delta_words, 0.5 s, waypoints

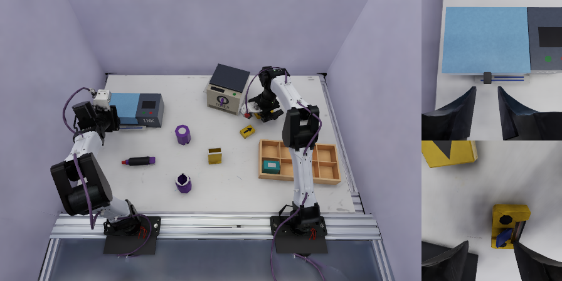R 260 928 637, 0 100 -1, -46 1 89, 74. L -401 845 543, 1 58 82, 100 1 -2, 35. Camera 957, -1 88 47, 100 1 0

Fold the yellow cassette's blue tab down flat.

R up 7 away 2 tipaway 1 open 1 L right 0 tipaway 0 open 1
